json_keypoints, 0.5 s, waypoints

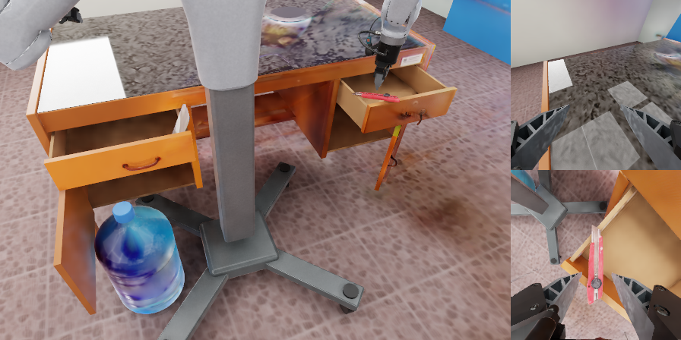R 63 -542 -25, 0 0 -100, 69 -73 0, 47. L 355 405 183, 75 -30 -59, -38 -93 0, 83. Camera -839 177 596, 69 -21 -69, -29 -96 0
{"right": {"points": [62.5, -541.3, 94.9, 39.6, -517.2, -25.2, 86.0, -566.2, -25.0]}, "left": {"points": [265.2, 441.1, 254.4, 335.2, 357.4, 182.9, 374.0, 452.4, 183.2]}}

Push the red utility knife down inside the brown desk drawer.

{"right": {"points": [63.1, -539.9, 48.9, 40.5, -515.1, -71.1, 86.2, -564.1, -71.1]}}
